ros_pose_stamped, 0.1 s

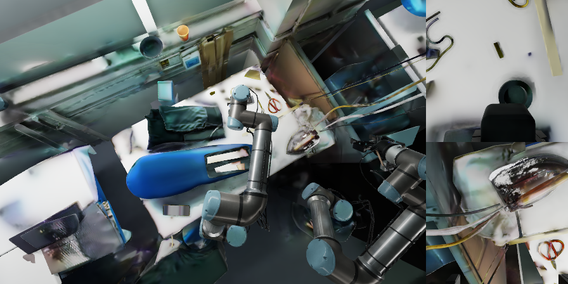R 375 -367 426, 49 -2 -87, 0 100 -2, 88. L 681 162 225, 0 0 -100, -100 -3 0, 46. Camera 391 354 1364, 12 -3 -99, -22 -98 0
right_pose: {position: {x: 0.3746, y: -0.3666, z: 0.4256}, orientation: {x: -0.001, y: 0.967, z: -0.009, w: 0.254}}
right_gripper: {position: 0.0875}
left_pose: {position: {x: 0.6810, y: 0.1617, z: 0.2251}, orientation: {x: -0.718, y: 0.696, z: 0.001, w: 0.000}}
left_gripper: {position: 0.0457}

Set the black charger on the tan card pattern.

right_gripper: {position: 0.0876}
left_pose: {position: {x: 0.5847, y: 0.1774, z: 0.2445}, orientation: {x: -0.712, y: 0.702, z: 0.005, w: -0.002}}
left_gripper: {position: 0.0301}
